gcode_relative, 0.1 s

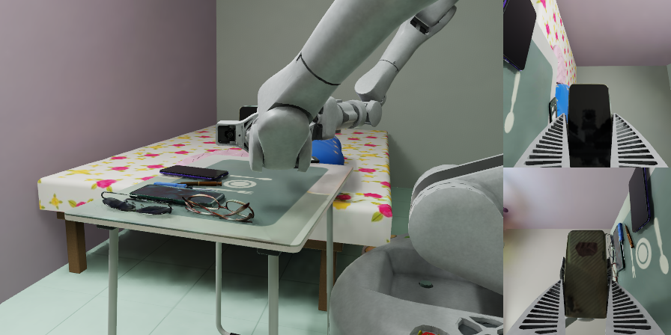R 465 0 128, 37 93 0, 0 0 -100, 66. L 503 28 128, 38 -92 0, 0 0 100, 67. Camera 187 941 235, 35 -92 -21, -93 -36 1

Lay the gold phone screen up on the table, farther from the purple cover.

T1 G91 G1 X-0.3 Y0.1 Z0.4 A0.0 B0.0 C0.0 S85.7
T2 G91 G1 X-0.1 Y-0.6 Z-0.3 A0.0 B0.0 C0.0 S55.4
